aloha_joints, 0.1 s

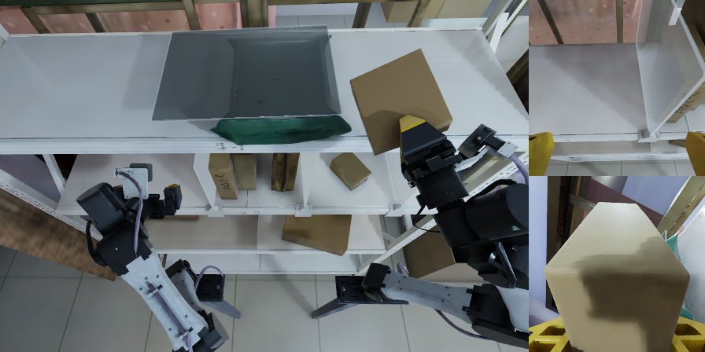R joints 60 46 93 -34 41 55, 173 -196 581, 93 32 17, 29 -37 -88, 39. L joints 40 40 65 -66 33 25, 195 324 313, 84 -1 -55, -1 -100 1, 94. Camera -127 23 961, 48 3 -87, 2 -100 -2
[0.691, 0.702, 1.135, -1.146, 0.581, 0.432, 1.00, 1.048, 0.809, 1.623, -0.588, 0.710, 0.959, 0.42]

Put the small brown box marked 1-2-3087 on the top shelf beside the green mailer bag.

[0.691, 0.702, 1.135, -1.146, 0.581, 0.432, 1.00, 0.747, 0.862, 1.682, -0.618, 0.393, 1.105, 0.00]
